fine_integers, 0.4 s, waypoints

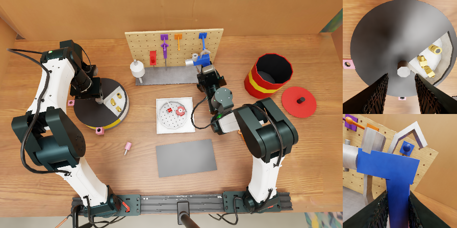R 498 -119 139, 99 12 4, 9 -90 42, 28. L 399 326 103, 0 -1 -100, 4 -100 1, 45. Camera 68 26 801, 34 0 -94, -3 -100 -1
49839,-11868,13898,19539,5586,20906,2793,39855,32558,10327,31359,603,37,4475

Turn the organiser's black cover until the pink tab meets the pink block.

49755,-11896,13757,19578,5603,20865,0,39102,31946,7769,31353,336,-449,4004
